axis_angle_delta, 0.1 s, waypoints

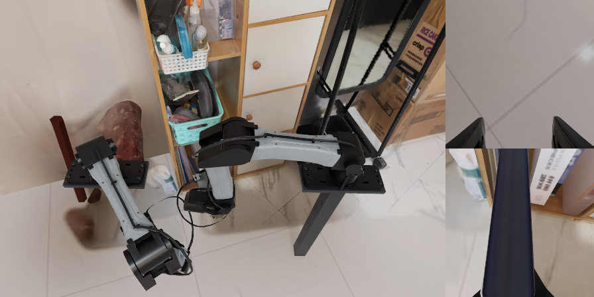R 106 64 224, 67 27 -70, 44 -89 8, 12. L -132 130 163, -13 -60 -79, -94 33 -10, 50. Camera -440 -9 1206, 61 1 -80, 2 -100 0

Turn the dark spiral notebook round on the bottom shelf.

right position: 2.5 2.5 0.3; rotation: 0.27 0.04 -0.96 6.3; gripper: 0.0
left position: 0.3 0.5 -0.5; rotation: 0.76 -0.24 -0.60 2.5; gripper: 5.1
